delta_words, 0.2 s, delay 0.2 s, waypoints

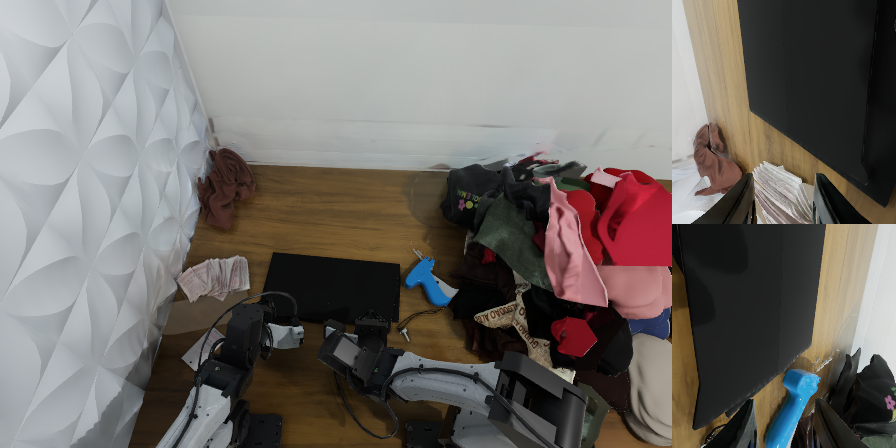R 87 855 326, 12 55 83, 0 -84 55, 30. L -151 856 355, 12 57 81, -9 82 -57, 30. Camera 932, 1 82 57, 100 -1 0

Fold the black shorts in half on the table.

R left 4 up 64 near 23 tipnear 10 cw 2 tipleft 5 open 1 L left 5 up 69 near 21 tipnear 9 ccw 1 tipleft 1 open 1
